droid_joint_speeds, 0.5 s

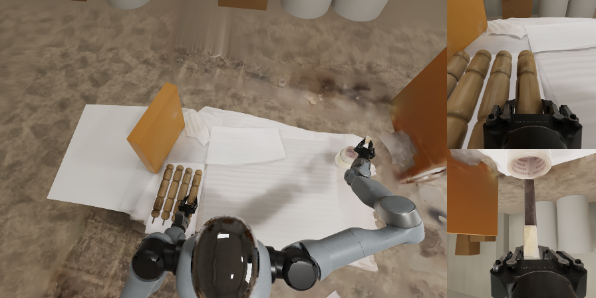R joints -133 -28 45 76 -53 -33 -16, 628 -708 285, 85 -45 -27, 47 88 0, 27. L joints 115 -69 -23 -118 -16 13 -11, 326 204 39, 82 -11 -56, -13 -99 0, 49. Camera -16 3 1360, 45 3 -89, 7 -100 0

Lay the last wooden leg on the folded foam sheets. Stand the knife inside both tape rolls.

[-0.12, -0.03, 0.05, -0.05, 0.04, -0.05, 0.03, 1.00, 0.00, 0.00, 0.00, 0.00, 0.00, 0.00, 0.00, 0.37]
